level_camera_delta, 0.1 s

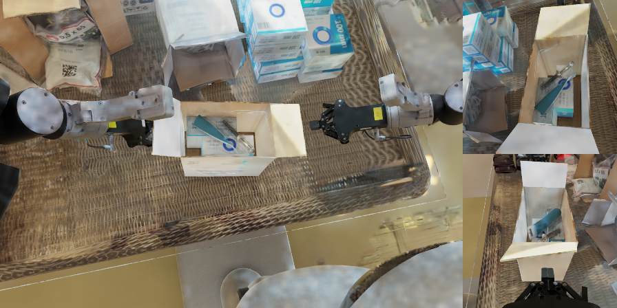R 247 612 224, -89 46 -3, -3 -1 100, 0. L -84 614 215, 54 80 27, 18 21 -96, 0. Camera 855, 11 96 25, 99 -12 0

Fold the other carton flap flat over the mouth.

R489507498499500499500 L514490500500501500500
